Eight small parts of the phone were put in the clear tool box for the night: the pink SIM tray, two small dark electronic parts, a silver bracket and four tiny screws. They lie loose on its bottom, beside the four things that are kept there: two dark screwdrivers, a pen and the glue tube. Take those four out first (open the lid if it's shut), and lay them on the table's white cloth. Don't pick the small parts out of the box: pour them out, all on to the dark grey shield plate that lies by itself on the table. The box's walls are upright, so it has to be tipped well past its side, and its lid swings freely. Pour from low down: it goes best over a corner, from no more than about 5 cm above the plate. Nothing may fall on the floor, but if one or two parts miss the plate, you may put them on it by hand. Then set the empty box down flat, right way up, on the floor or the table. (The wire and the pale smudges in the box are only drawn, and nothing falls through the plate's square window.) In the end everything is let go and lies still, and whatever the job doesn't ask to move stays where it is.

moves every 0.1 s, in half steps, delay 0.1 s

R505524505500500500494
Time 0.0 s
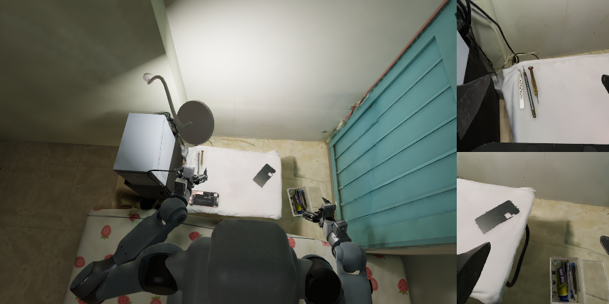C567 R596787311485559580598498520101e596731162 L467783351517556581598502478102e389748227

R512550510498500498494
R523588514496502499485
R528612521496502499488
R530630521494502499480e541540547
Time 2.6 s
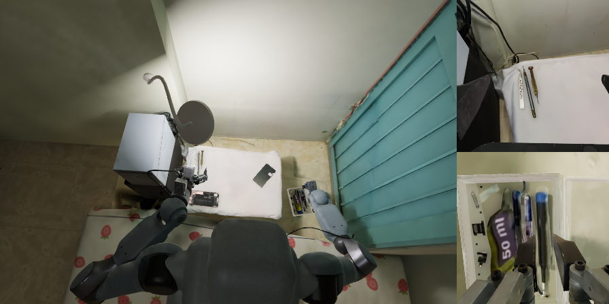C567 R622888335511596526598486514017e621762242 L467783351517556581598502478102e389748227

R511548494
R511534496e495500527
R506520499e502494524
R508514501
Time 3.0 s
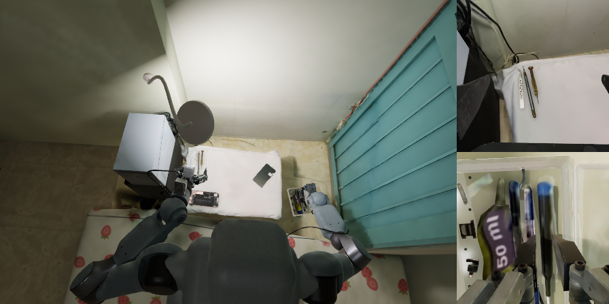C567 R623896335509596526598488513017e619763247 L467783351517556581598502478102e389748227

R506514499
R502510500498500502483
R500502502500500502483
R502500502500500500488
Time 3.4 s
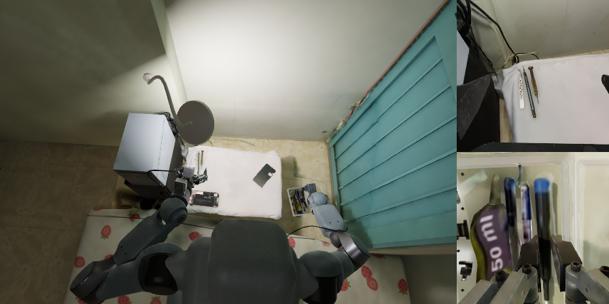C567 R624898335508596525598488513012e619763249 L467783351517556581598502478102e389748227

R500502500500500500488e505496505
R500500500500500500488
hold
hold
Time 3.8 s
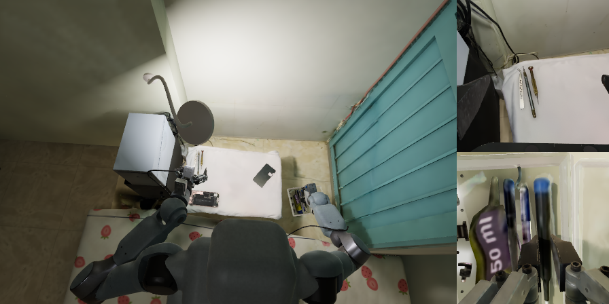C567 R624898335508596526599488512012e619763249 L467783351517556581598502478102e389748227

hold
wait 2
R498474498
R494448499
R479408510502500498490
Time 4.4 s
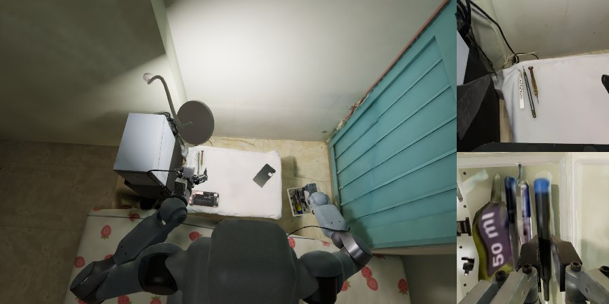C567 R624895334509597525598488512012e621761248 L467783351517556581598502478102e389748227

R460382516
R438370528504500499490e570418514
R434370528503502495490e569404544
R430372527501498494490
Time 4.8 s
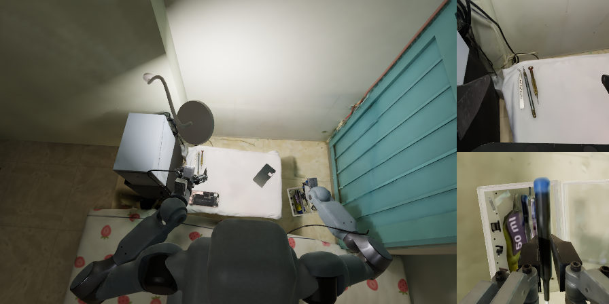C567 R618873336512596524599486508012e632749246 L467783351517556581598502478101e389748227

R427374526501498496490
R431374525503500493490
R431374525503502493490
R417382515502504498490e508462541
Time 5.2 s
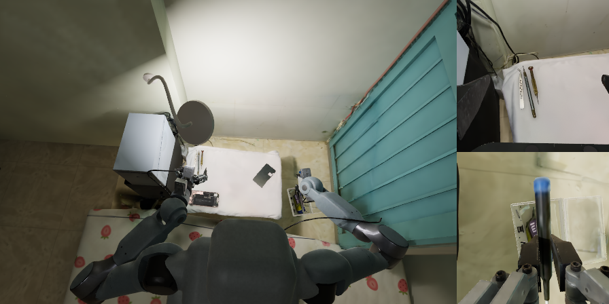C567 R605848339517596523598481505012e639735254 L467783351517556581598502478102e389748227

R412388508502504500490e499476539
R395422481503506504490
R379452461505508507490
R375488442502506512490
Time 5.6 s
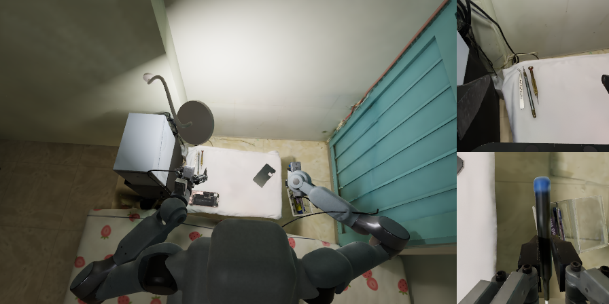C567 R587829338519595523598481499012e639732261 L467783351517556581598502478102e389748227

R382508434500506512490e478526522
R424536451499504508490e481520520
R459550475
R492548491
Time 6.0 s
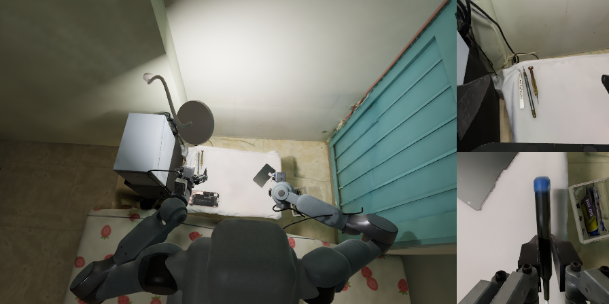C567 R567832328513596524599488495012e635738265 L467783351517556581598502478102e389748227

R499544494
R504524501500502500514
R502508500500502500506
Re500490512
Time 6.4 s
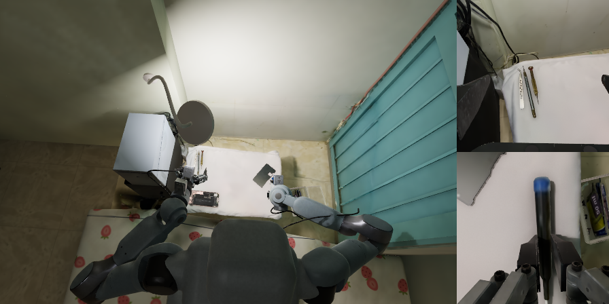C567 R567839327513596523599488494016e633740265 L467783351517556581598502478102e389748227

Re500490512
hold
hold
hold
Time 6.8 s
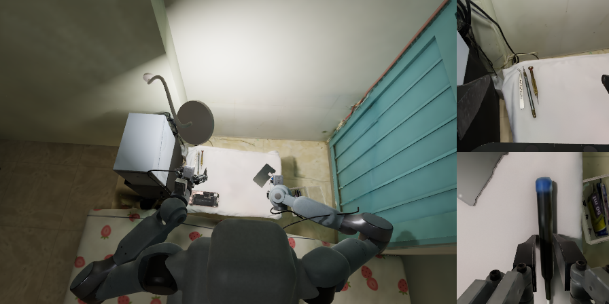C567 R566839327513596524599488494018e633739266 L467783351517556581598502478101e389748227

R502474502
R502448500
R520438523502498498500
R541442537499494496500
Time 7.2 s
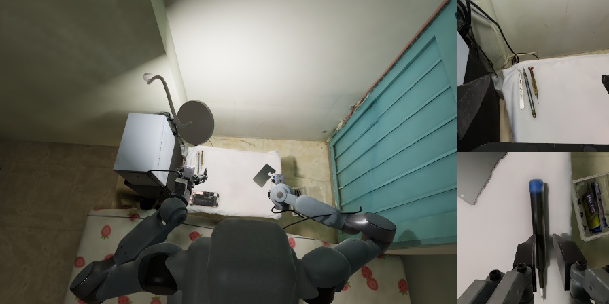C567 R568833327514596523599487494018e635736266 L467783351517556581598502478101e389748227

R580464560501492492500
R604486576500490488500e520448509
R615526562500492490500e520454498
R614554546501492496500
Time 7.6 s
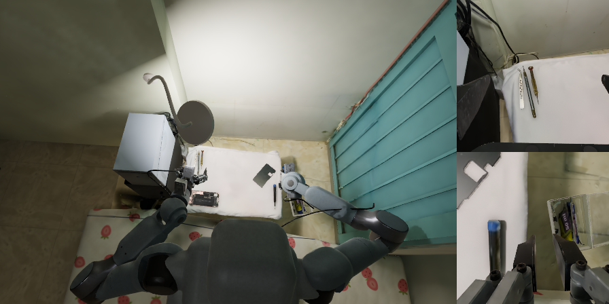C567 R583828338517596523598482502018e639729266 L467783351517556581598502478101e389748227

R602592503496494501500
R585610486497496505500
R571624467498496509500
R569624465498498509500
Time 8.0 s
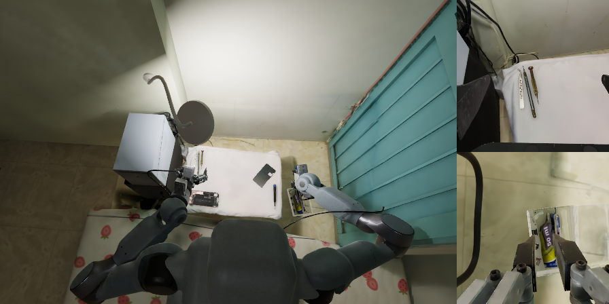C567 R600846341512596525599486508018e641727262 L467783351517556581598502478101e389748227

R568624463498498509500e494518499
R565622468498496509500
R565620466498496509500
R565618468499496508500
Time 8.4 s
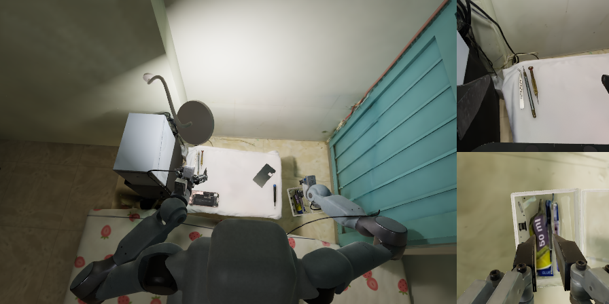C567 R612871335503597525599494512018e639731261 L467783351517556581598502478101e389748227

R556592473
R545566479498500500500
R519532494
R510510498
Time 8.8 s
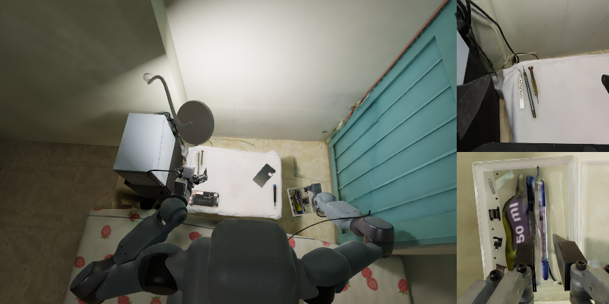C567 R620887330499597524599498513018e635738262 L467783351517556581598502478101e389748227

hold
R496500503
R496500503
hold
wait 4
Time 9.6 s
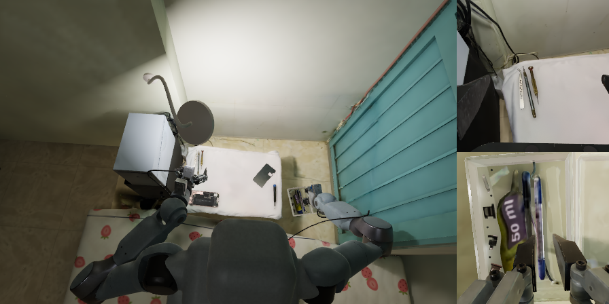C567 R621888330499597524599498513018e634740263 L467783351517556581598502478101e389748227

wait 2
R500524502
R500550502
R503548495498498500500
R512534490
R513522495
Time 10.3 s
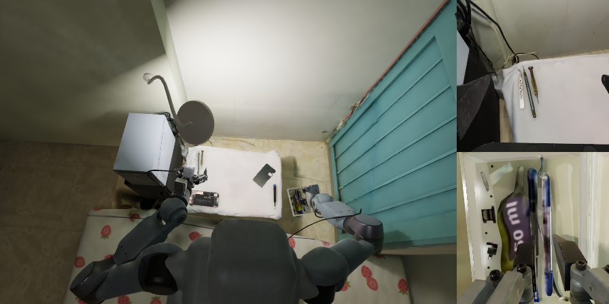C567 R620895331497597524599499515018e630744265 L467783351517556581598502478101e389748227

R505522495
R501514496500500500482
R505506495500500498482
R503502495500500498490
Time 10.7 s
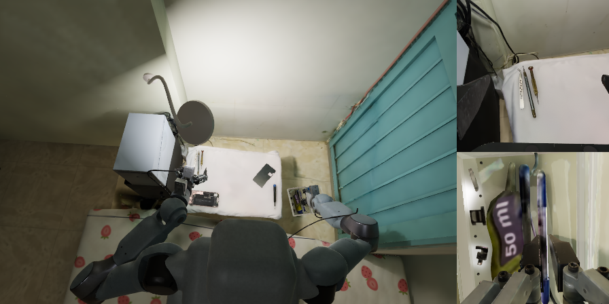C567 R620898331498597524599499514008e628747266 L467783351517556581598502478101e389748227

R503502495500502500493
R501502494498500500493
R499502494498500500493
R499502494
R499502496
R499502496
R499502496
R499472496
R499444496
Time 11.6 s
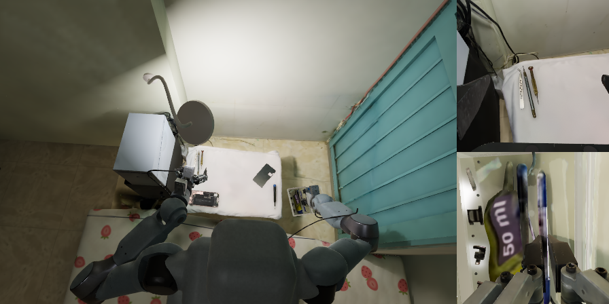C567 R621898330498597524599498514007e629745266 L467783351517556581598502478101e389748227

R483400517504502497493
R459372530504504497493
R428362538504502497493
R420364541503502495493e528456476
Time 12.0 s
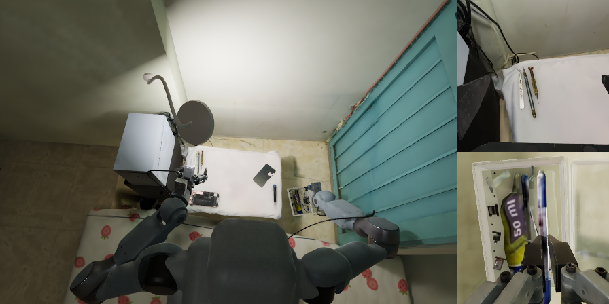C567 R619878330504597522599494511007e638734261 L467783351517556581598502478101e389748227

R416364540503502495493e519468484
R422362543505504493493
R425366536505504493493
R421366537505504493493
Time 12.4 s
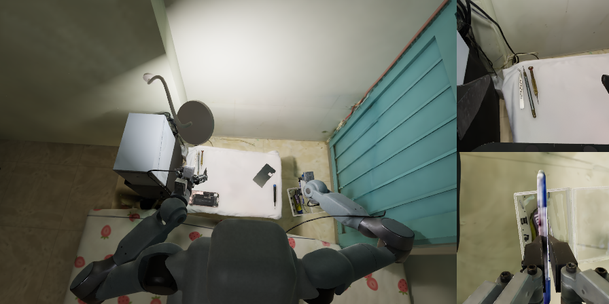C567 R606852336511597521599487507007e642727259 L467783351517556581598502478101e389748227

R410380517504506497493
R391392502507506503493
R378430470506506509493
R371462449505506513493e489510518
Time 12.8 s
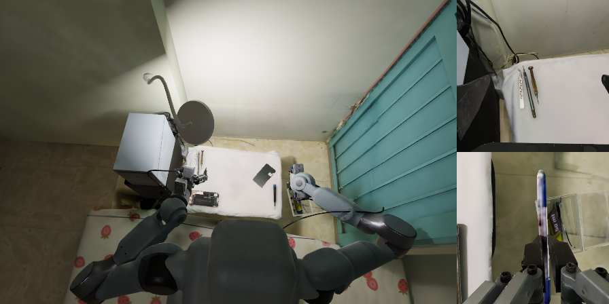C567 R588830336514596522599485501007e641726262 L467783351517556581598502478101e389748227

R375492430503508518493e488520512
R381504426503508518493
R421528445500504512493
R451546468499500508493
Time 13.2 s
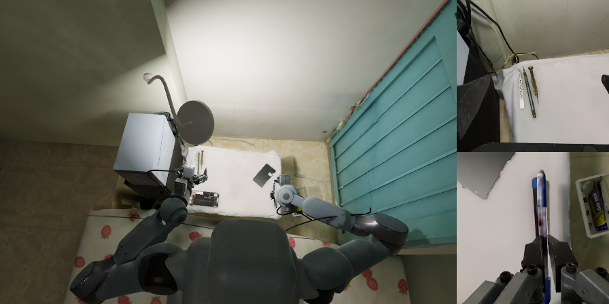C567 R564829323505597524600496495007e639730264 L467783351517556581598502478101e389748227

R488548492
R500542498
R505522505502502500514
R503508504502502500509e497510494
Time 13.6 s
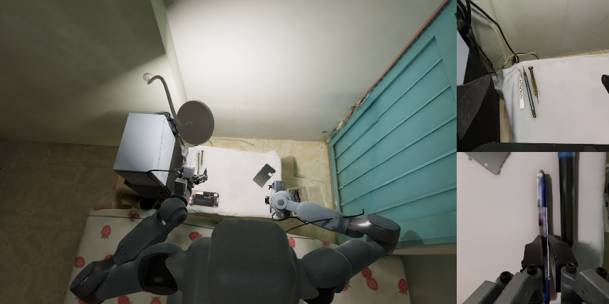C567 R560838320503597523600499495008e637735264 L467783351517556581598502478101e389748227

R501500506502502500506
R501498506
R501496508
R501498508
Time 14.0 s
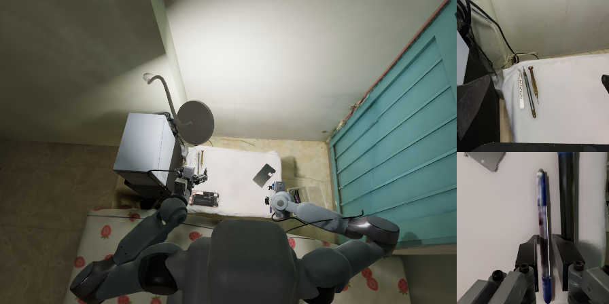C567 R560839320503597524600498494016e636736263 L467783351517556581598502478101e389748227

R501498506
R501498506
R501498504
hold
hold
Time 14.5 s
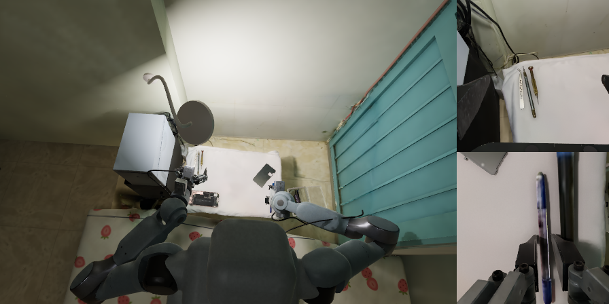C567 R560839320503597524600498494016e636735263 L467783351517556581598502478101e389748227

hold
R500472500
R500444500
R522438520499496496500
R548448538499494492500
R585470566499494486500
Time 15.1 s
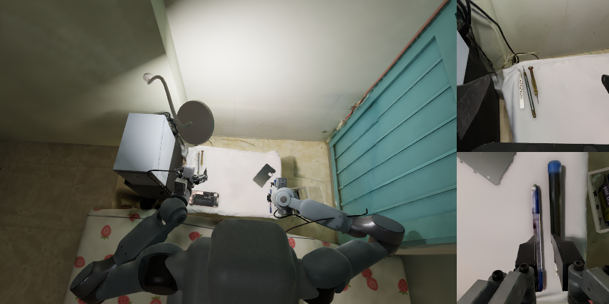C567 R564829322505597523600496496016e638732263 L467783351517556581598502478101e389748227

R608490578499492482500
R622516575499492482500
R622536567499492486500
R610576535497494494500
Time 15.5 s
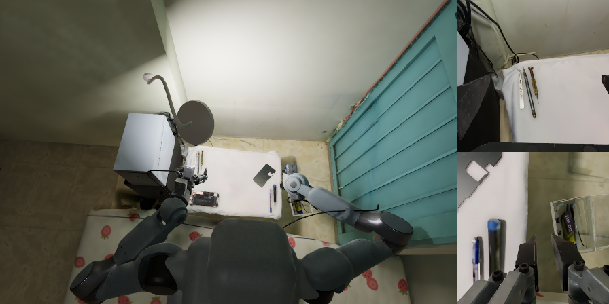C567 R584828338514596524599485504016e640726264 L467783351517556581598502478101e389748227

R598604512498496500500
R582628481494496503500
R569634469495496507500e495514497
R561636466496496509500e491520504
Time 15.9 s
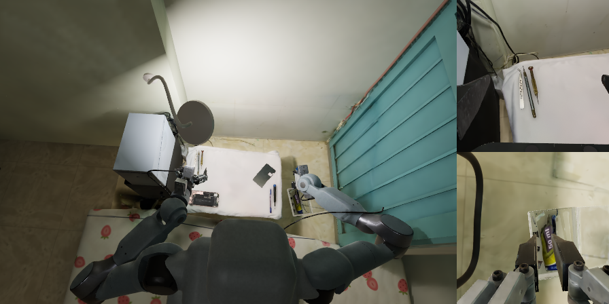C567 R600849342510596525599487509016e641728262 L467783351517556581598502478101e389748227

R563636466496496509500
R561634466498498509500
R565632466497498507500
R555602469497498505500
